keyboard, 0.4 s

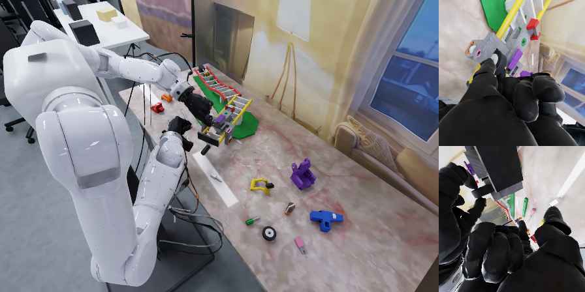R -145 642 649, 24 87 43, 3 43 -90, 43, tips -23 -124 182, -20 -180 186, -18 -134 104, -4 -136 98, 14 -135 95. L -54 589 669, 5 99 11, 86 1 -51, 12, tips 17 144 190, 14 166 179, 1 131 108, 14 131 99, 30 132 94. Camera 773, 0 75 66, 100 0 0

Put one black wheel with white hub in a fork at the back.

R> x1 L> d1 f4 w1 x12
